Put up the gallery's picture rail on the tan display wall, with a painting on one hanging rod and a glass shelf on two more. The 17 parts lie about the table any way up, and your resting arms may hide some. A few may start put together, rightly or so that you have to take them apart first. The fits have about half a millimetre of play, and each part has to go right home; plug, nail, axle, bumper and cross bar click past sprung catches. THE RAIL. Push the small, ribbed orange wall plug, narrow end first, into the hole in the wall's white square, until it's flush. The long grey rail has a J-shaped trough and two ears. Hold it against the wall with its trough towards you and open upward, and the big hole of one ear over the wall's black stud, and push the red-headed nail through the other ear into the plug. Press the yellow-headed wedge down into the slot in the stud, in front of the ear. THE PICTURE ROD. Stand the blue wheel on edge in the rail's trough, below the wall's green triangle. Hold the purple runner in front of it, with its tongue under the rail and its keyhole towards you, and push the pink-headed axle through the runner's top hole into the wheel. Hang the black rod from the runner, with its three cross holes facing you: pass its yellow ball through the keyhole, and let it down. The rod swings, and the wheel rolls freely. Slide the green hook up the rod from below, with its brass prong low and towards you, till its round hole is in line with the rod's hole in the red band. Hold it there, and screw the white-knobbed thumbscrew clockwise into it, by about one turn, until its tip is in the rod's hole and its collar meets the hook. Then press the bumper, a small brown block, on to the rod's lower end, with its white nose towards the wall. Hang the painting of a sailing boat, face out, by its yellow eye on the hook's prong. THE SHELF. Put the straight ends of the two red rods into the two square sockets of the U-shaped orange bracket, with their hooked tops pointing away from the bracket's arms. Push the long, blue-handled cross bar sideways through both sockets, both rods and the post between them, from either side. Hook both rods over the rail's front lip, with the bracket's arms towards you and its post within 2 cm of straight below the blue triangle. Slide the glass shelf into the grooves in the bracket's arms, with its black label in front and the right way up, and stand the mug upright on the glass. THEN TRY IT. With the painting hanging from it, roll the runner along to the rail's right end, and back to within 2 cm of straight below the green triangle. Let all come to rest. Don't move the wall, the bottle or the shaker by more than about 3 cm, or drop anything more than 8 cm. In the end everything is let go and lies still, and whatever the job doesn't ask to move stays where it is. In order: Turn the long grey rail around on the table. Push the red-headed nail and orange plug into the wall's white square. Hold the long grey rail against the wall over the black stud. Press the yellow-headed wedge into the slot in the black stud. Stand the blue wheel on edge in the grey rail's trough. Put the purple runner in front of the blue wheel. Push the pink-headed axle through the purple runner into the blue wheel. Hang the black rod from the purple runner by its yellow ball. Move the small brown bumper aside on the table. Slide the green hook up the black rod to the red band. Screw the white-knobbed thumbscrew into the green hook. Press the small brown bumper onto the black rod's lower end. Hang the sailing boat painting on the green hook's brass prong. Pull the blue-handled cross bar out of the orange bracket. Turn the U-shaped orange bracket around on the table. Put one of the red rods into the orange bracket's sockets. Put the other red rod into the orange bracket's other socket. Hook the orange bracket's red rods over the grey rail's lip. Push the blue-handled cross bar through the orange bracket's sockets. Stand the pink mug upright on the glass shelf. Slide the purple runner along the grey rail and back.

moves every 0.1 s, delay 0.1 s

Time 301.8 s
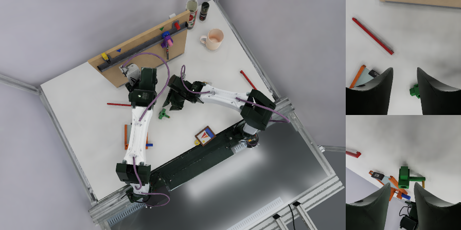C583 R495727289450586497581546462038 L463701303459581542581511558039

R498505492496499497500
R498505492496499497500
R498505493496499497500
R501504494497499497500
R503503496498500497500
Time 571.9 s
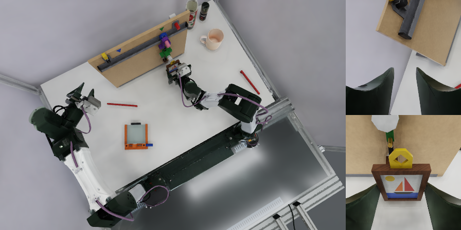C583 R503718342453504588588498547072 L423662301538524589560566456036

R498493501503500505490
R498492500503500504490
R498492500502500503490
R499495500
hold
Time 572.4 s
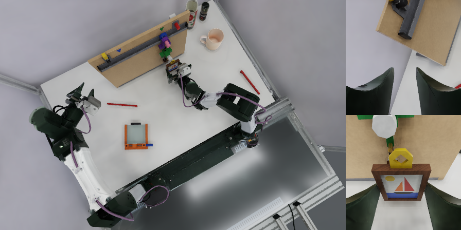C583 R503716342453500588588500547072 L423662301538524589560566456036

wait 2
R497500500500498500490
R494500500500496500490
R492500501500494501490
R491501502501493501490
R491502503500492501490
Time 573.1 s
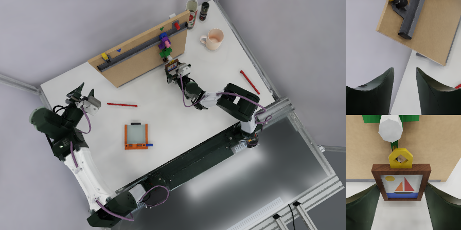C583 R501715342450499587587501550072 L423662301538524589560566456036

R491503502500492501490
R493502501500494501490
R494501500500496501490
R496501499
R498501500
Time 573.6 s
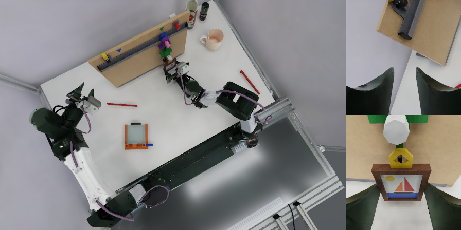C583 R499716343444499583583501556072 L423662301538524589560566456036

hold
hold
hold
hold
hold
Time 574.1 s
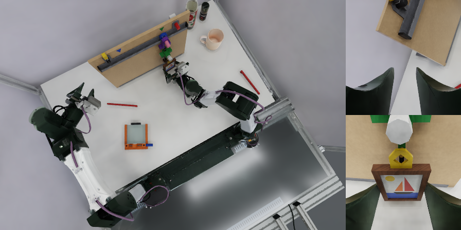C583 R499716343443498582582501557072 L423662301538524589560566456036

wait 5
R499500500
R499500501
R498500501
R498501502
R499501502
R499501502
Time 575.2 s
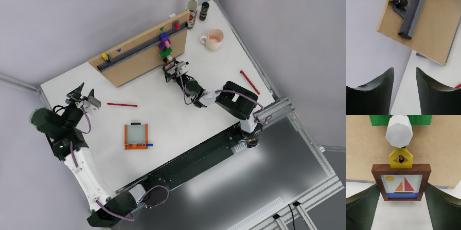C583 R498716344444498583583502556072 L423662301538524589560566456036

R499502502
R498502502
R498503502
R498503503
R498503503
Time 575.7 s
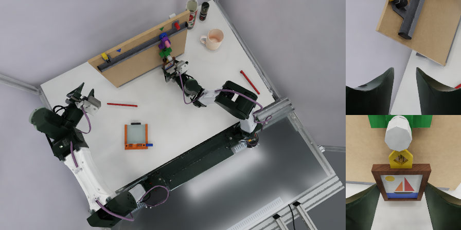C583 R498715344444497583583502556072 L423662301538524589560566456036

R498502503
R499502502
R500502502
R500502502
R500502502
hold
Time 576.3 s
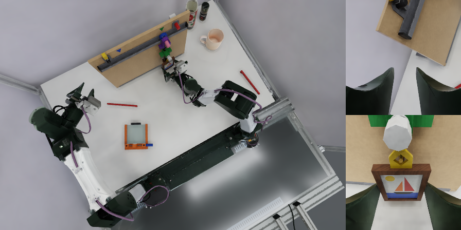C583 R497716345443497582582502557072 L423662301538524589560566456036

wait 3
R499501502
R498502503500502500490
R498503503
R497503504499503500490
R497504504
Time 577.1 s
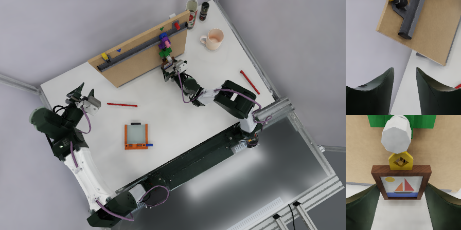C583 R496716345443498582582502557072 L423662301538524589560566456036

R498504504
R501506503
R501505502
R501505503500502500490
R500505502
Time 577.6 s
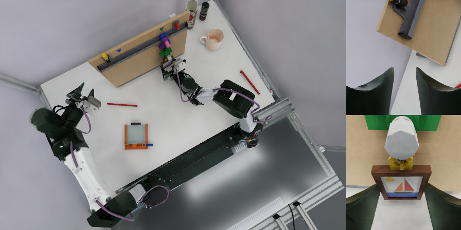C583 R495716347445498583583502555072 L423662301538524589560566456036

R500505502
R500504502
R500504501
R500504502
R500504501
R500504501
R500504501
R500504501
R500504501
R500504502
R500504501
R500504501
R500505501 L502505499497498497506
R500506501 L506509499494497493506
R500506501500500500516 L509515497490494488505
R500506501500500500516 L512521495487492484500
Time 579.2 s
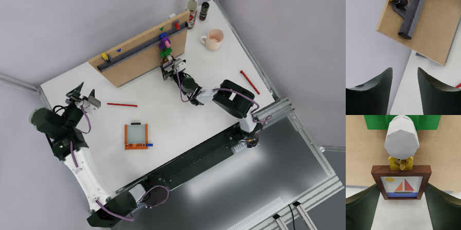C583 R495716347445498583583503555072 L423662301538524589562565456041

R500506501500500500515 L514526492483489480500
R501505499 L518527490481488479500
R504505489 L519523488481487478500
R507504482 L519521486481486479500
R511504473 L520520484481485479500
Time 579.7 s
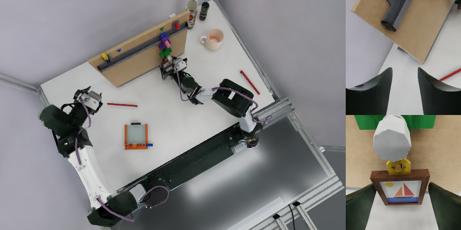C583 R496717348446498584584503554086 L427672299534534587579539453041

R514503466 L520519483481484479500
R507496457500496500460 L520520482481484479500
R502487452501494502460 L520520482481483479500
R494481451501491503463 L518518482482484481500
R488481451501490503489 L518516482483484483500
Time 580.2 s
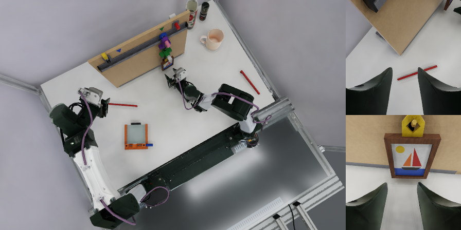C583 R497722334440503580580500560044 L433681294530546584592510462041

R487486456500490501493 L516512484486486486500
R487491456500489500500 L515511484487487488500
R487495455499488498500 L515510484488487488500
R486498451498486497500 L515510484488487489500
R490498461498489497500 L513506487490489491500
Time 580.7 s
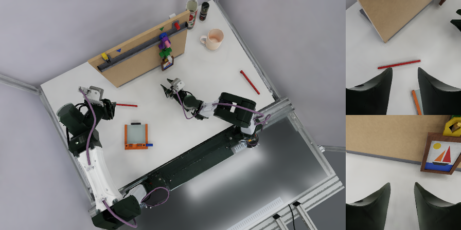C583 R490720319430502571571501570038 L436686290526555580596491475041

R491499459498488496500 L512505487490489492500
R492502458498487495500 L512506487490489492500
R490504451498485494500 L513507485489488491500
R493503458498488495500 L512505486492490493500
R495503456498487495500 L512506486491489493500
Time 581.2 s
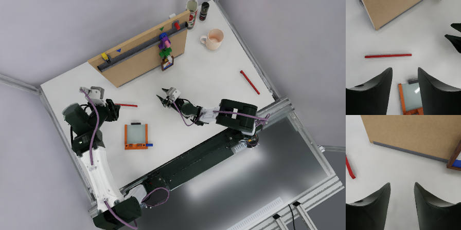C583 R485719306421505561561501579038 L439689287523561576597480486041

R497504455498487495500 L513506485491489492500
R496504449498485494500 L514507484489487492500
R498503457498488495500 L512505486491490493500
R500503456498487495500 L512505485491489494500
R502504456498487494500 L511506485491488493500
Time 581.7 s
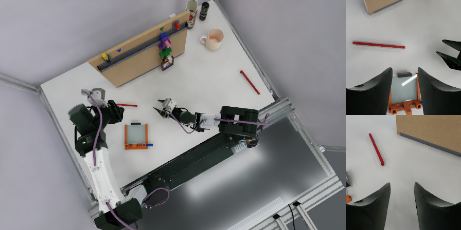C583 R481720290413509548548500588038 L442693284520567571595470501041

R502505450498486494500 L513507483490486493500
R503503457499488495500 L511505486491489494500
R505504456499487495500 L511505485491488495500
R508505456499487494500 L511505485491487494500
R508505450499485494500 L512507483490486494500
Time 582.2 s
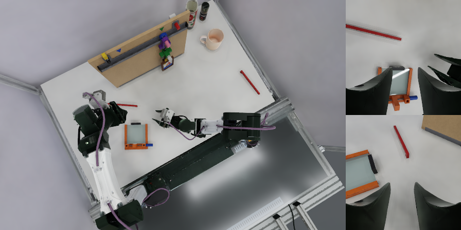C583 R479721277407513535536500593038 L445696280518572567592464514041

R508503458499488495500 L510505485492489495500
R510504457499487495500 L509505484491488496500
R513506457499487494500 L509506483490487496500
R514507451499485493500 L511507481489485495500
R513505459499488494500 L510505484491488496500
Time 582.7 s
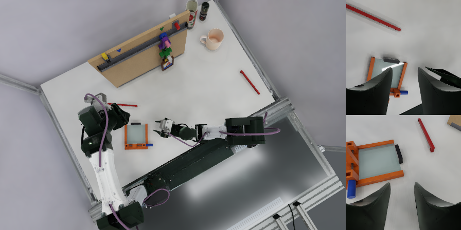C583 R479722262404518521521500598038 L448699276515578561587461529041

R512506458499488494500 L510506482490486496500
R512509458499488494500 L510507480489483496500
R511509462500488494500 L510507480489484496500
R507511463500489495500 L511509476488481496500
R503512468500490496500 L510510474486479496500
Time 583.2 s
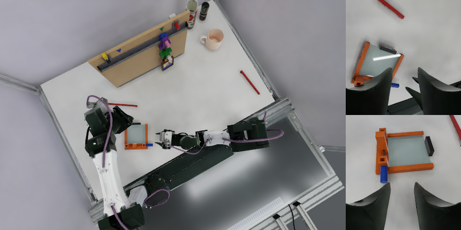C583 R480724247403523506506500600038 L451702272511584553579460547041

R497514477500493497500 L511512471484476496500
R491517483500495497500 L511512469483474497500
R493514489500497497500 L509512468483473499500
R497507492 L508512466483472500500
R501501493 L505511465484471501500
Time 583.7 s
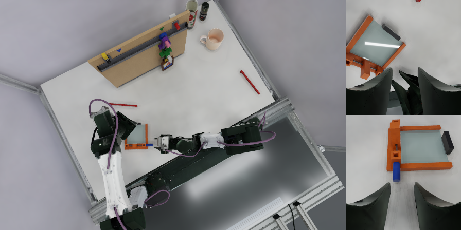C583 R478729242403526500501500600038 L455706264504591540562466571041

R502501494 L503512465484470503500
R502501494 L501512464485470504500
R502501494 L501511464485470506500
R502501495 L499510462485470507500
R502501497 L497509462486470509500
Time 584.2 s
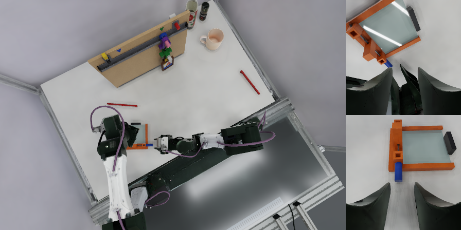C583 R478729241403526499500501600038 L457710254494597524537480591041

L494510462487471510500
L493510463487473511500
L493507470490479510500
L492508475492483509500
L491509478493487509500
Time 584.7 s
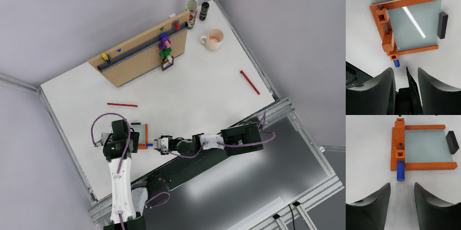C583 R478729240404526499499501600038 L457714246483598509511493599041

L491510479494489508500
L492507481494492508500
L493506484495494507500
L492506487496495506500
L492508487497496506500
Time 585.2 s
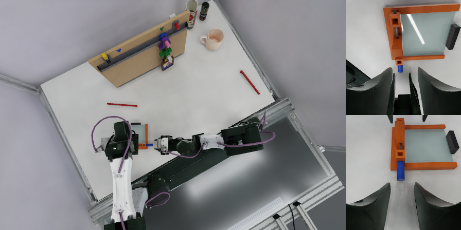C583 R478729240404526499499501600038 L456717242479598503501497600041

L492509488497497506500
L492506491498497506500
L492502493498498506500
L493500494499498506500
L493500493498498505500
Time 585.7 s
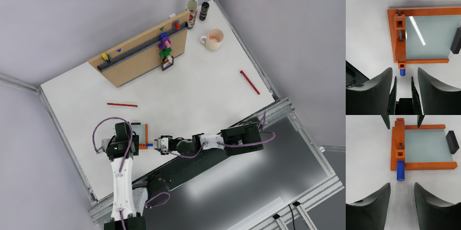C583 R478729240404526499499501600038 L455719241478598502500498600041

L493500492498498505500
L494500492498498505500
L495500492498498505500
L496500494498499503500
L498500495
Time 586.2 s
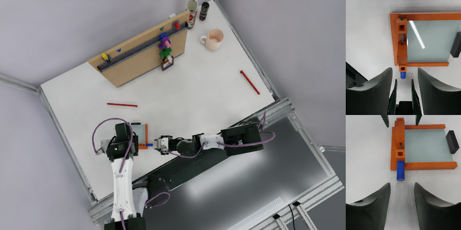C583 R478729240404526499499501600038 L454719240475597501498498600041

L500500496
L502501497
L502501498
hold
hold
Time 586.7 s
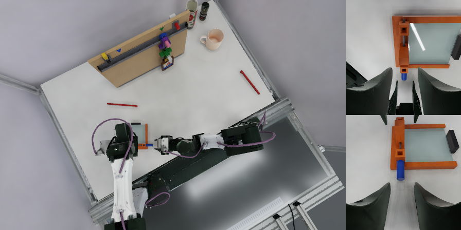C583 R479729240404527499499501600038 L453719240473596500498499600041

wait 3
R497500500 L500503500
R494501500 L500505500
R490502499 L499508500
R487502499500499500500 L499510501
R483503498 L498512503
R482506498 L497512505
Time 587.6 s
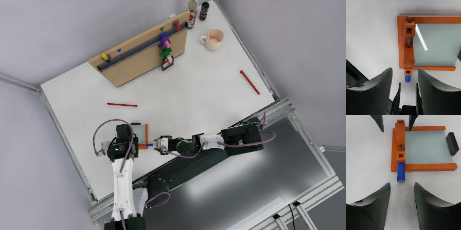C583 R477727239403525498498501600038 L454722237474597498498502600041

R486511499 L497509507
R488514500 L496508507
R488514501502500497500 L496509507
R487511501 L496510505
R486511501 L496510504
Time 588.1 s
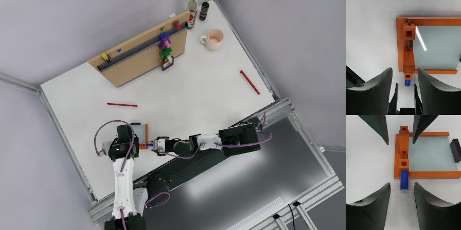C583 R474728238403525497497501600038 L453725238474596499497501600041

R487512501 L495510505500502500500
R489512502 L496507506
R492512503 L496506505
R494511503 L496504505
R494511503 L496503504
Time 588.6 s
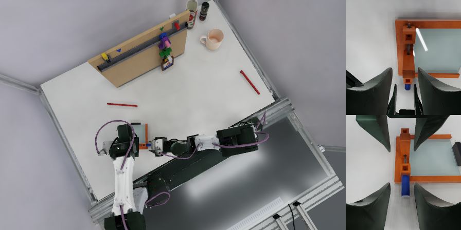C583 R472728238403525497497501600038 L453727238474596498498501600041

R494510503 L497502504
R494510503 L497502503
R495509503 L497502503
R497506503 L498501502
R498502502 L499501502
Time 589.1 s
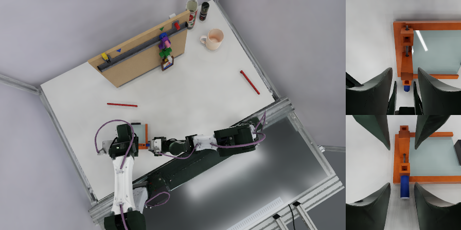C583 R470731238404527498498501600038 L452727238474596499499501600041

hold
hold
hold
hold
hold
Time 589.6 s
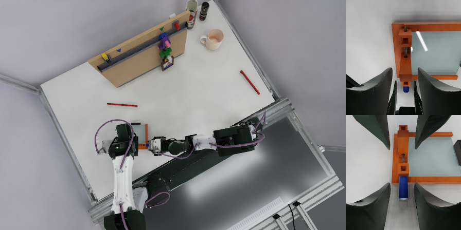C583 R470731239404527498498500600038 L452728239474596499499501600041

R500500500500499501462 L501499500500499499460
R500500500500499501462 L501499500500499499460
R500500500500500501476 L501500500500499499472
R501499499499499501488 L501500499500500499484
R501499498499499500488 L501500499500500499484
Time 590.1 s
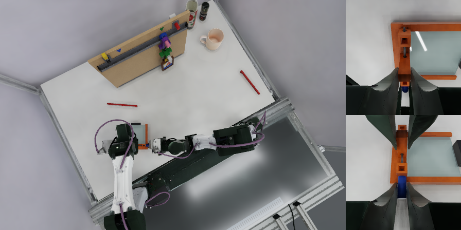C583 R470731239404527498497500600013 L452728239474596499499500600018

R501500498500499500488 L501500499500500500484
R501501499 L501501498
R502502499 L501502496499500500490
R503504498500499499490 L500503496
R504505498 L500503496
R505507498500499497490 L499503496498499500490
R506508498500499497490 L499503496
R505508498500499497490 L499503496
R506508498500499497490 L499503496
R505508498500499497490 L499503496
R505508498500499497490 L499503496
R505508498500499497490 L499503496
R505508499500499497490 L499503497
R505508499500499497490 L499503497
R505508499500499497490 L499503497
R505508499500499497490 L499503497
R505507499 L499503497
R505507499500500497490 L499503497
R504507499500500497490 L499503497
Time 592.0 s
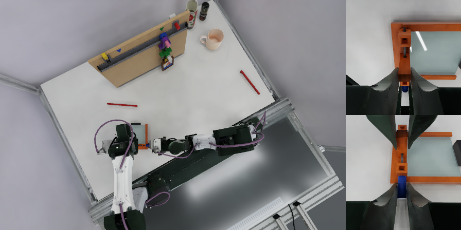C583 R470731239404526497497500600013 L452728239474597499499500600018

R504507500500500497490 L499503497
R504507501501500497490 L499502497
R504507501 L499503497
R504507500 L499503497
R503506501 L499502497
R503506501 L499502497
R503506501 L499503497
R503506501 L499503497
R503506501 L499502497
R503506501 L499502497
R503506501 L499502497
R503505501 L499502497
R502504501 L499503498
R502504501 L499503498
R502504501 L499502498
R502504500 L499502497
R502504500 L499502497
R502504500 L499502497
R501504501 L499502498
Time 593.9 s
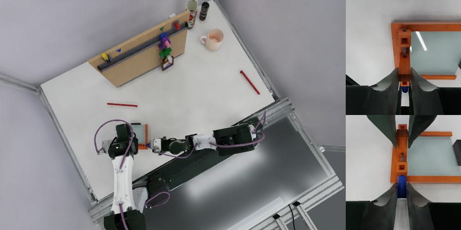C583 R470731239404527497497500600013 L452728239474597499499500600018

R501504501 L499502498
R501504501 L499502498
R501504500 L499502498
R503505500 L499503498
R504506501 L499503498499501501490
R506507501500500498490 L498503498
R506506500500500498490 L497503497498500502490
R506506500501500497490 L497503496
R506507500 L497503496498500502490
R505507500 L497503496498500502490
R505509500501500497490 L497503496
R504507500 L497503496498500502490
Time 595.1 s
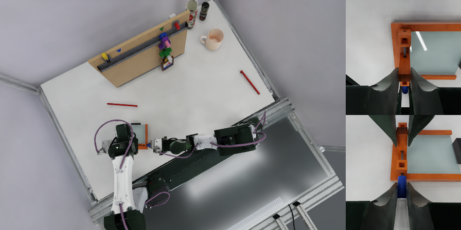C583 R472731239404527497497500600013 L452728239474597499499500600018

R504507500 L497503496498500502490
R503507500 L497503496498500502490
R503507500 L497503496498500502490
R503507500 L497503496498500502490
R504507500 L497503496498500502490
R504507500 L497503496497500502490
R503507500 L497503496498500502490
R503507500 L497503496498500502490
R503507500 L497503497
R504507500 L497503496498500502490
R503507500 L497503496498500502490
R503507500 L497503496498500502490
R505501500500500500490 L497503496498500502490
R507495499500501502490 L497503496498500502490
R512493499 L498502497
R515491499 L498502497
R518491499 L499502498
R521492500 L499501499499501502490
R524493500500501503490 L500500499
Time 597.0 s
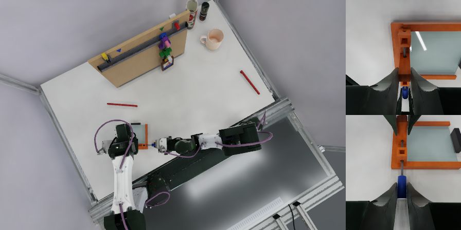C583 R479731239404529496496500600014 L452728239474597499498500600018

R526491499499501504490 L501500500
R526490499499501504490 L500500500499502502490
R526490498499502505490 L500499501
R524490498499502505490 L499499501499503502490
R521489498499502506490 L494499500499502505490
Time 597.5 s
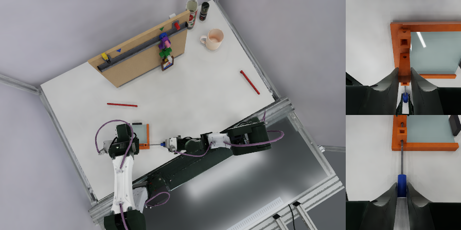C583 R490733240405531496496499600013 L455728239479598499497500600018

R517489498499502506490 L490498500499502507490
R514489498498502506490 L486498500499502509490
R511489497498502506490 L484498500499502510490
R510490498498502506490 L484498500499502511490
R508490497498501505490 L482498500499502512490
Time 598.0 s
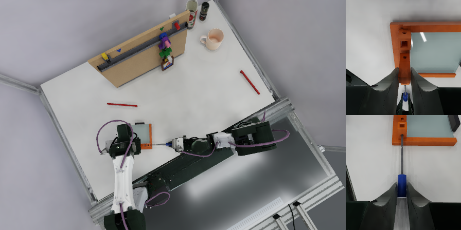C583 R497733240405530496496499600013 L458728239484599500497500600018

R508491497498501505490 L480498500499502513490
R508490497498501505490 L479498500499502513490
R510491498498502505490 L478498500499502514490
R508492498498502504490 L477498500499502514490
R507491498498502504490 L476498500499502515490
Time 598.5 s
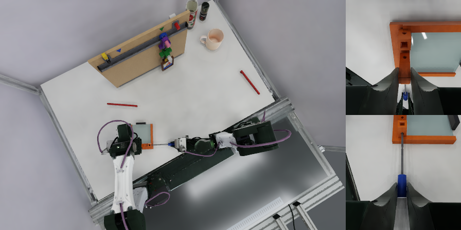C583 R500733240405530497496499600013 L459728239487599500498500600018

R506491498498501504490 L475497500499502515490
R503490497498501505490 L475497500499502515490
R499489497498501505490 L475497500499502515490
R492486497498502506490 L476497500499502515490
R492486497498502506490 L476497500499501515490
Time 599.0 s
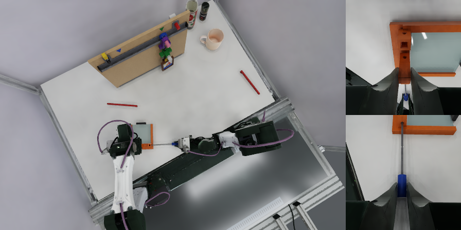C583 R504734240405532496495499600014 L459728239486599500498500600018

R491486497498502506490 L476497500499501514490
R491486497498502506490 L476498500499501514490
R492487497498502506490 L476498500499501514490
R492488497498501505490 L477497500499501514490
R492488497498501505490 L477498499499501514490
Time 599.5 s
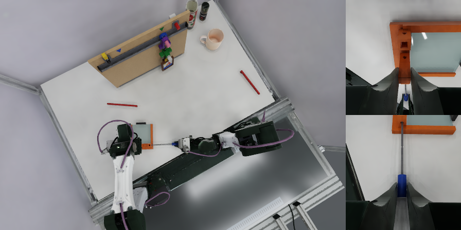C583 R505734240405532497496498600014 L459728239486599500498500600018

R492488497498500505490 L477497500499501514490
R492488497498500505490 L477497500499501514490
R492489498498500505490 L477497500499501514490
R492489498499500505490 L477497500499501514490
R493489498499500505490 L477497500499501514490
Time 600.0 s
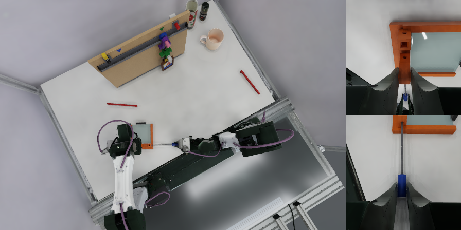C583 R504734240405532497497499600014 L459728239486599500498500600018

R493489498499500505490 L477497500499501514490
R494489498499500505490 L477497500499501514490
R494489498499500505490 L477497500499501514490
R495490498499500505490 L477498499499501514490
R495490499499500504490 L477497500499501514490
R496490499499500504490 L477497500499501514490
R496490499499500504490 L477497500499501514490
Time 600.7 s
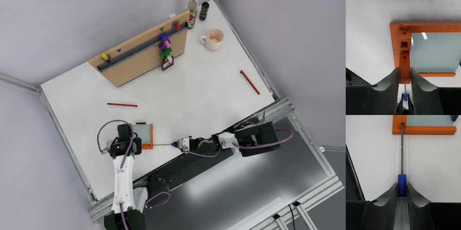C583 R504734240405531498497499600014 L459728239486599500499500600018

R496490499499500504490 L477497500499501514490
R496490499499500504490 L477497500499501514490
R496491499499500504490 L477497500499501514490
R496491499499500504490 L477497500499501514490
R496491499499500504490 L477497500499501514490
R497492499499500503490 L477497500499501514490
R497493499 L478498500499500513490
R498496499 L479498500499500513490
R499497500 L480498500499500512490
R499497500 L480498500499500512490
